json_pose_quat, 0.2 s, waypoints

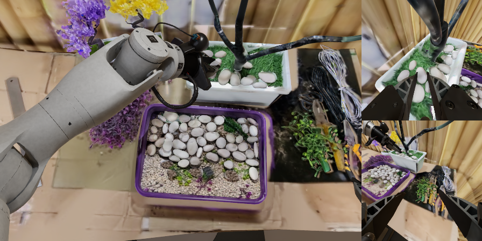R 255 -409 175, 75 31 -59, 38 -93 0, 82. L 550 -114 123, 36 -65 -67, -87 -49 1, 24. Camera 110 -20 827, 38 -1 -92, -2 -100 0
{"right": {"position": [0.255, -0.409, 0.175], "rotation": [0.089, -0.874, -0.172, -0.446], "gripper": 0.082}, "left": {"position": [0.550, -0.114, 0.123], "rotation": [0.207, 0.789, -0.460, 0.350], "gripper": 0.024}}

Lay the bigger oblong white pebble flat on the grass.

{"left": {"position": [0.553, -0.116, 0.117], "rotation": [0.205, 0.789, -0.460, 0.352], "gripper": 0.018}}
